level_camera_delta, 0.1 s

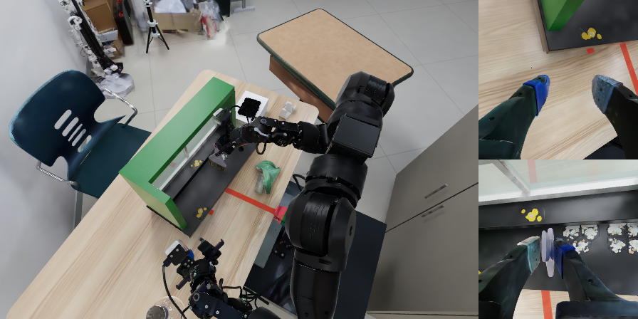R -72 730 479, -64 73 23, 54 21 81, 10. L -123 767 159, -27 67 70, 69 -37 62, 40. Camera 902, 0 87 50, 100 0 0

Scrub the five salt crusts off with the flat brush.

R505503506504500497490 L500500500500500500501
